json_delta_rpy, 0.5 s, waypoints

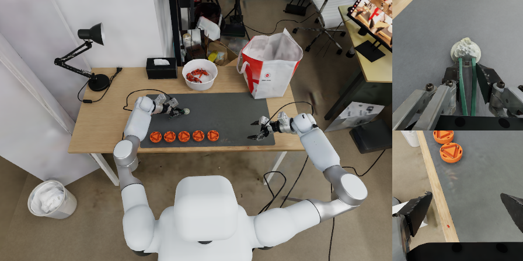R 544 -284 125, 27 69 -67, 93 -36 0, 88. L 764 92 20, 31 -64 -70, -90 -43 -1, 24. Camera -110 22 1262, 51 -1 -86, -4 -100 -1

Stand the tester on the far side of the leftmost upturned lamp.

{"right": {"position": {"x": 0.2, "y": 0.7, "z": -0.7}, "rotation": {"roll": 0.1, "pitch": 0.0, "yaw": 0.5}}, "left": {"position": {"x": -3.5, "y": 9.8, "z": 18.5}, "rotation": {"roll": 0.0, "pitch": 0.4, "yaw": 3.9}, "grip": 0.13}}
